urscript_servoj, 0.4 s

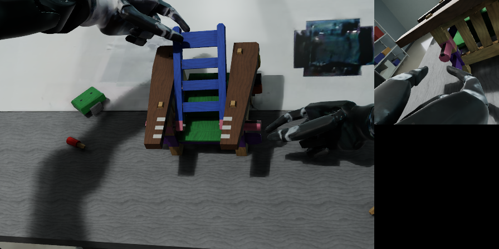R joints -55 -45 75 24 72 11 26, 450 -109 70, -33 94 -12, 80 21 -56, 26, tips 3 89 173, 5 139 185, -7 91 119, -28 92 121, -46 95 119. L joints -99 31 -122 29 -98 7 -1, 569 32 176, -21 -87 -45, 94 -4 -35, 29, tips 14 103 164, 16 156 170, 22 103 108, 41 105 108, 58 110 105. Camera -27 -184 720, 58 25 -77, 16 -97 -19
servoj([-0.9559, -0.7855, 1.3046, 0.4195, 1.2598, 0.1893, 0.4479]) # right
rq_move(184) # right
set_thumb([0.003, 0.089, 0.173]) # right
set_index([0.005, 0.139, 0.185]) # right
set_middle([-0.007, 0.091, 0.119]) # right
set_ring([-0.028, 0.092, 0.121]) # right
set_little([-0.046, 0.095, 0.119]) # right
servoj([-1.7338, 0.5438, -2.1317, 0.5141, -1.7039, 0.1177, -0.0225]) # left
rq_move(178) # left
set_thumb([0.014, 0.103, 0.164]) # left
set_index([0.016, 0.156, 0.170]) # left
set_middle([0.022, 0.103, 0.108]) # left
set_ring([0.041, 0.105, 0.108]) # left
set_little([0.058, 0.110, 0.105]) # left

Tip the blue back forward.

servoj([-1.0053, -0.8176, 1.3602, 0.3430, 1.3946, 0.2855, 0.3271]) # right
rq_move(166) # right
servoj([-1.7535, 0.5399, -2.1833, 0.5082, -1.7304, 0.0838, -0.0161]) # left
rq_move(164) # left
set_index([0.016, 0.155, 0.170]) # left
